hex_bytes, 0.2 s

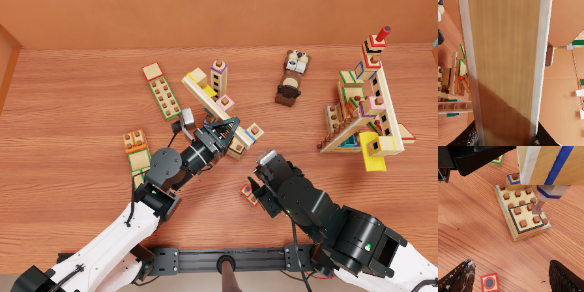R 97 564 139, -42 63 65, 78 -12 62, 51. L 33 523 240, 74 -3 67, 0 -100 -4, 31. Camera 796, 0 94 34, 100 0 0

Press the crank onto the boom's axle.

6B07B88A08707297CA76E7FB7997F48127FA7FCFFF
